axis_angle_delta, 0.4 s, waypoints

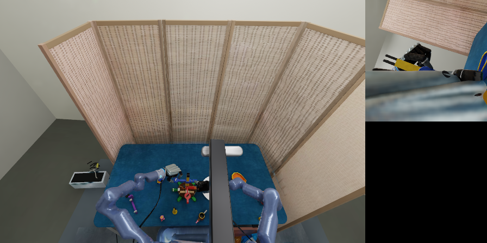R 428 12 196, 35 89 30, 35 17 -92, 21, tips -33 85 129, -31 129 131, -28 83 92, -42 84 79, -72 97 93. L 421 150 218, -41 -21 -89, 65 -75 -12, 38, tips 17 80 124, 15 138 128, 15 85 84, 29 85 71, 58 99 87. Camera -56 73 1302, 70 4 -72, 5 -100 0

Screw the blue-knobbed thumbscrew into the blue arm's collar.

right position: -0.1 0.1 0.1; rotation: -0.07 1.00 0.05 16.9; gripper: 0.0; thumb: 0.0 0.0 0.0; index: 0.0 0.0 0.0
left rotation: -0.86 0.48 -0.17 0.1; gripper: 0.0; thumb: 0.0 -0.1 0.0; index: 0.0 -0.1 0.0; little: 0.0 0.0 0.0
